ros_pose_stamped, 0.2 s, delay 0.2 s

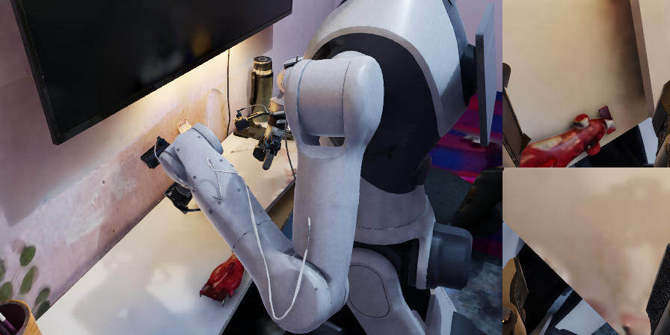R 276 -62 133, 11 47 -87, 59 -74 -33, 85. L 336 181 174, 39 -43 -81, -27 -90 35, 86. Camera -160 763 772, 41 -71 -57, -87 -50 0
right_pose: {position: {x: 0.2762, y: -0.0617, z: 0.1334}, orientation: {x: -0.924, y: -0.288, z: -0.128, w: 0.217}}
right_gripper: {position: 0.0851}
left_pose: {position: {x: 0.3360, y: 0.1811, z: 0.1741}, orientation: {x: 0.947, y: -0.092, z: 0.227, w: 0.206}}
left_gripper: {position: 0.0859}

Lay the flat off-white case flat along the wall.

right_pose: {position: {x: 0.3007, y: -0.1817, z: 0.1341}, orientation: {x: -0.957, y: -0.097, z: -0.120, w: 0.245}}
right_gripper: {position: 0.0847}
left_pose: {position: {x: 0.3285, y: 0.0864, z: 0.1478}, orientation: {x: 0.958, y: -0.063, z: 0.144, w: 0.239}}
left_gripper: {position: 0.0852}
